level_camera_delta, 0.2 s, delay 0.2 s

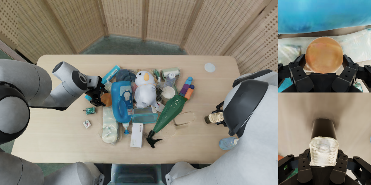R 430 850 181, -46 88 -10, 22 0 -98, 47. L -208 871 303, 47 87 -15, -9 -13 -99, 74. Camera 905, 0 93 37, 100 0 0

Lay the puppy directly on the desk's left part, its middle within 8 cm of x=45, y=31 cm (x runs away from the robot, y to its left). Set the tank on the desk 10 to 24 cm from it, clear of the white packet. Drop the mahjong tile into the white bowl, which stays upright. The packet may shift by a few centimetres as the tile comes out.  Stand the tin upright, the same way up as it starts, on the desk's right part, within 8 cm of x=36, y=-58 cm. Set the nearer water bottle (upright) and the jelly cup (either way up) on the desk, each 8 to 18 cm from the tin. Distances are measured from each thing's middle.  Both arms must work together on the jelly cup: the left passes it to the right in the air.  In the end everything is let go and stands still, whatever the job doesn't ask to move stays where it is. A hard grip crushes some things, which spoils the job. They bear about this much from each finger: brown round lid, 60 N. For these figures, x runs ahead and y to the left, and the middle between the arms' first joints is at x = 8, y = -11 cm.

R499500500500500500523 L495494497500500500460
